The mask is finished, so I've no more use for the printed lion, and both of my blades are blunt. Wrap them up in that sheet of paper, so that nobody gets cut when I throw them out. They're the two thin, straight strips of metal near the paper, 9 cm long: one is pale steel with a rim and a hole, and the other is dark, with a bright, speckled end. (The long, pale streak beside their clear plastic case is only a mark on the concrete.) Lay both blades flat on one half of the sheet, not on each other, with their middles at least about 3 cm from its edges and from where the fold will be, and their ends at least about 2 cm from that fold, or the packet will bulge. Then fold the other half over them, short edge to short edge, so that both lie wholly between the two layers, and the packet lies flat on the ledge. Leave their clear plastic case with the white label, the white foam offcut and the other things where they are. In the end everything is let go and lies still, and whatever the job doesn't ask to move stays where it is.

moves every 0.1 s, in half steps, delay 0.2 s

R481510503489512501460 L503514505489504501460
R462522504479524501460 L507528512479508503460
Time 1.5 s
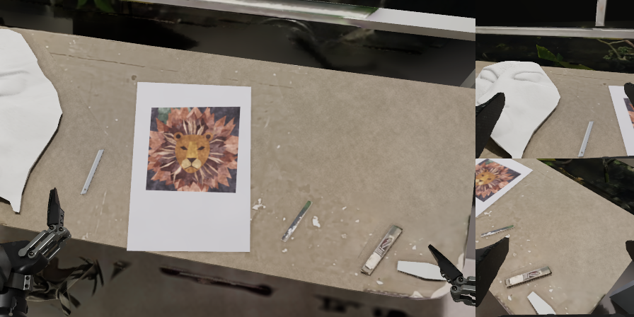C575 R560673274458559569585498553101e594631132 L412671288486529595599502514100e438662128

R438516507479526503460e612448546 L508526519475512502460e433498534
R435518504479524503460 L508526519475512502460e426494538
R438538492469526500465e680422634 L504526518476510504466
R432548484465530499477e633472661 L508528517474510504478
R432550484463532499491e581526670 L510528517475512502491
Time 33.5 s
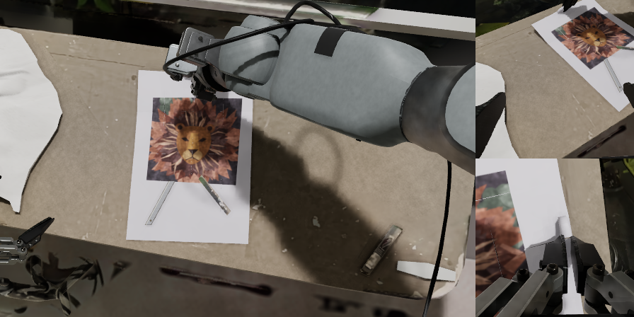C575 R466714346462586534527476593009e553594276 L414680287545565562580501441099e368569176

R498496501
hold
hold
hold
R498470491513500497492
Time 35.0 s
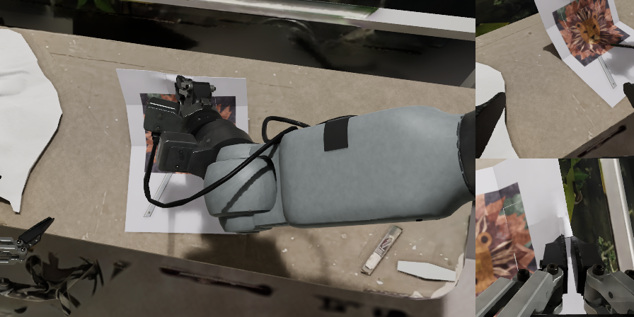C575 R465687330466555576527428564009e564589276 L414680287545565562580501441099e368569176

R495504439504496499492
R500494438505500497492e483504502
R497498425502498499492e475504502
R492506421
R498512423
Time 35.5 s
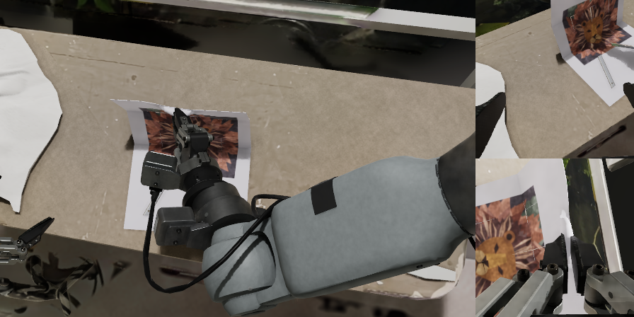C575 R464684315465547581527422556009e560594276 L414680287545565562580501441099e368569176

R495516418
R494524422
R495530424e464536495
R497536427e463540492
R496542431
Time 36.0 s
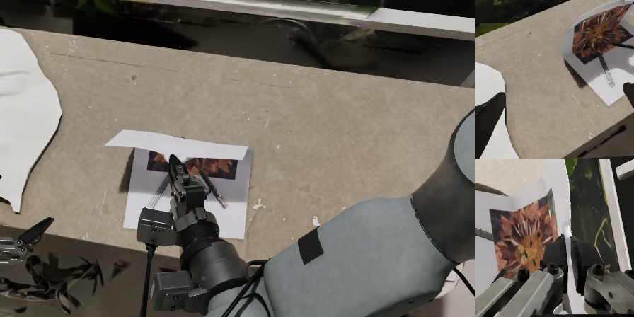C575 R463687297465546582527422556009e555601275 L414680287545565562580501441099e368569176

R498550435
R501556442
R501560451
R501540471
R502538478e503544480
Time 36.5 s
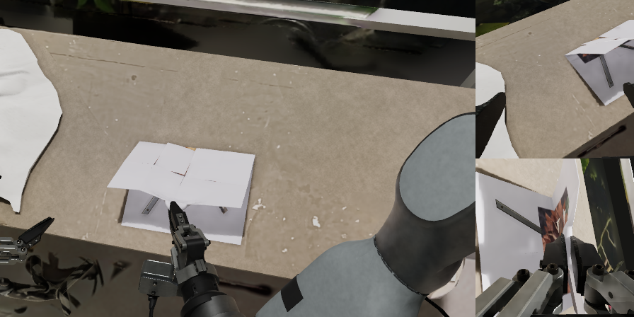C575 R462698283464547581526422557009e549612272 L414680287545565562580501441099e368569176

R501538482e508550477
R506548477
R503528488
R500522492
R500524494e508528484
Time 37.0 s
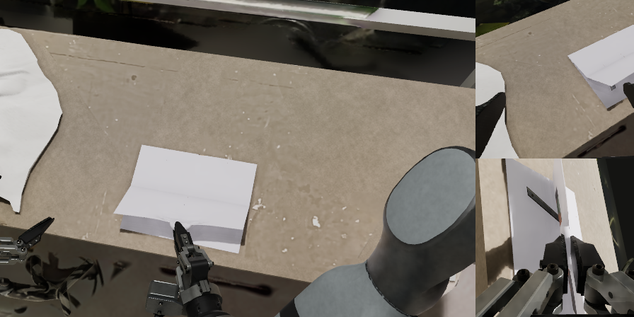C575 R462705278465547581526422557009e548621268 L414680287545565562580501441099e368569176

R502526492e513532483
R506526493
R505524495
R505524495
R505524495e512522487
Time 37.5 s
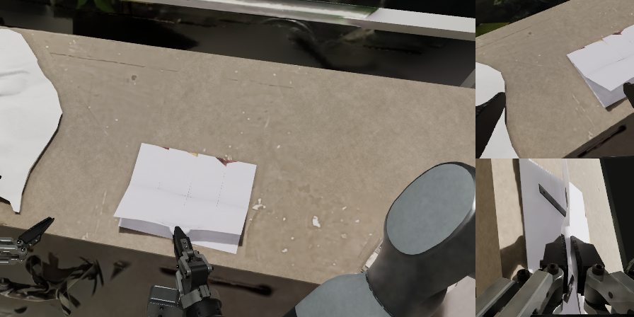C575 R461709277464546581527422556008e549626265 L414680287545565562580501441099e368569176

R505524495e514524485
R507524496
R509520498
R509516498
R504506499
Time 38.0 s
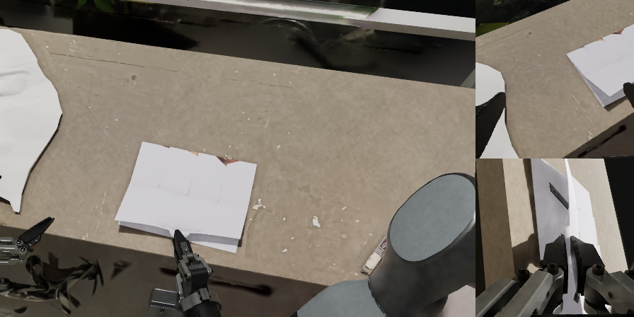C575 R461712276464547581526422557008e550629263 L414680287545565562580501441099e368569176

R502506499
R502506499
R502506499
R502504499
hold
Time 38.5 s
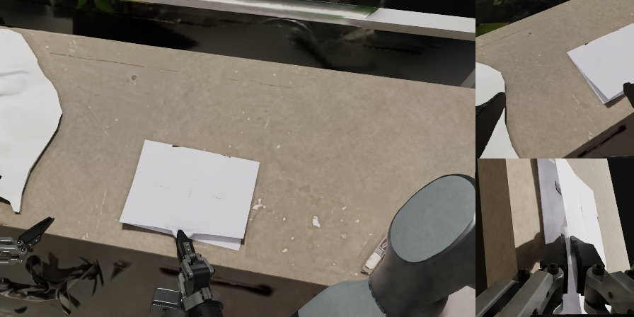C575 R462713276465547581526422557008e551630263 L414680287545565562580501441099e368569176

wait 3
R501500498501500498514
R501500498501500498514
R504490485500500500512
R510480470
R523444459483500502500e562492502
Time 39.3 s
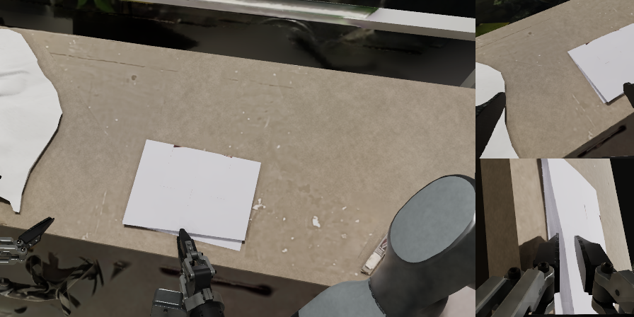C575 R462712275465547581526421556020e553628264 L414680287545565562580501441099e368569176

R533412459467500502500
R531382469461500506540
R529376475463498507540
R516418486480498505540e545428524
R497460495495498505540e507466514
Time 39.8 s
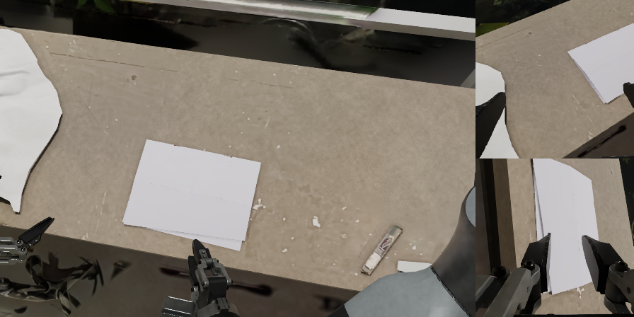C575 R472695267466567567526439575050e566621267 L414680287545565562580501441099e368569176

R497494495500498500538
R498498499500500500526
R498498499500500500512
hold
hold
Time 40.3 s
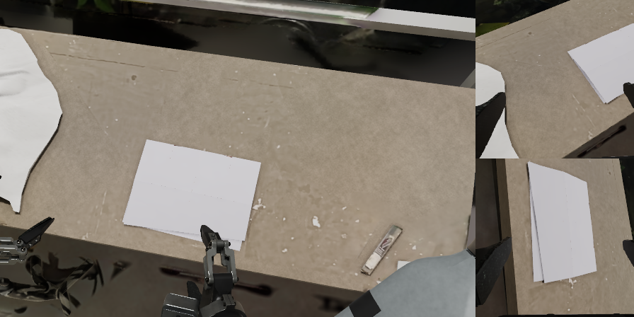C575 R472690267465567565527441576098e571614269 L414680287545565562580501441099e368569176

hold
hold
hold
hold
hold
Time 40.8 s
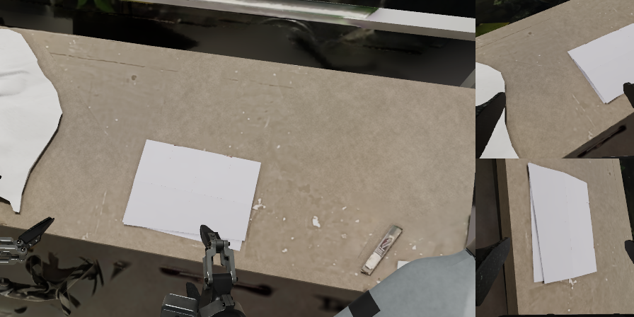C575 R472690267465567565527441576099e571614269 L414680287545565562580501441099e368569176

hold
hold
hold
hold
hold
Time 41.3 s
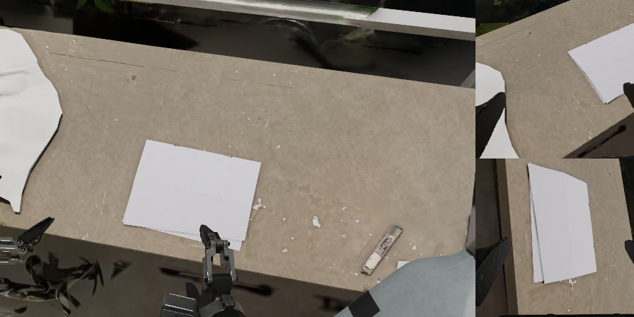C575 R472690267464567565527441576099e571614269 L414680287545565562580501441099e368569176

hold
hold
hold
hold
hold
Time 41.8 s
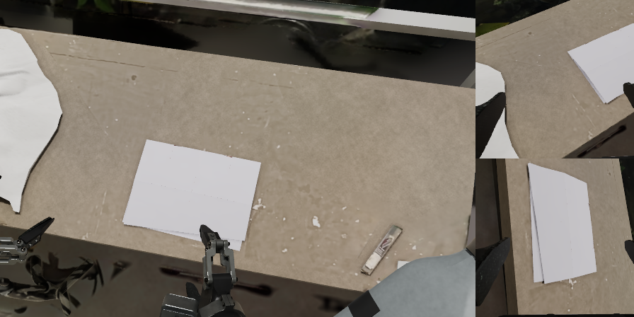C575 R472690267464567565527441576099e571614269 L414680287545565562580501441099e368569176

done
